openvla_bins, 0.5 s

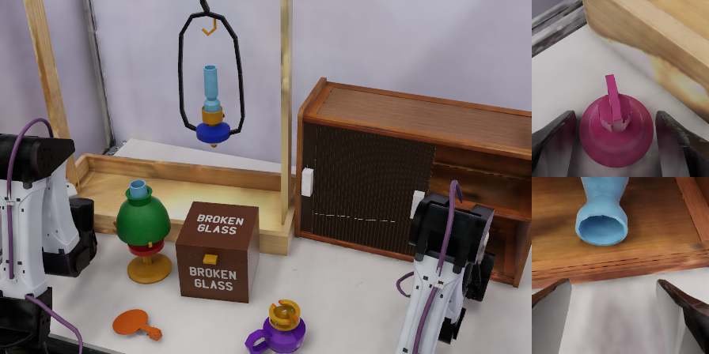R 391 180 1231, 46 -37 81, 88 29 -37, 62. L -448 134 1360, -51 -22 83, 85 -30 44, 56. Camera 884, 0 -83 -55

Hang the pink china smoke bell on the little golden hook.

128 128 128 128 128 128 183 128 128 128 128 127 128 168
